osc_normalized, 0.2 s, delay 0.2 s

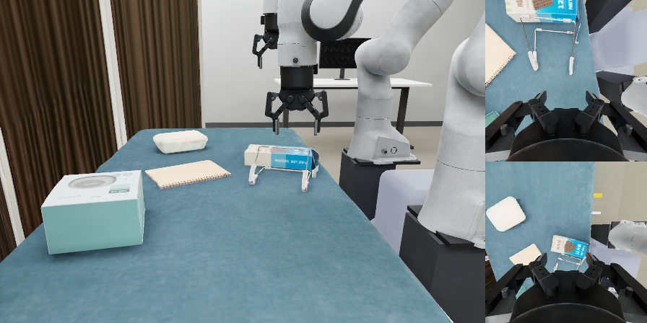R 336 -250 303, 1 0 -100, -100 0 -1, 85. L 318 85 168, -4 0 -100, -97 24 4, 85. Camera 467 909 360, -2 -95 -31, -100 2 0

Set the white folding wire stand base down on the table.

[0.000, 0.000, 0.000, 0.000, 0.000, 0.000, -1.00, -0.034, -0.025, -0.035, -0.004, -0.009, -0.020, -1.00]
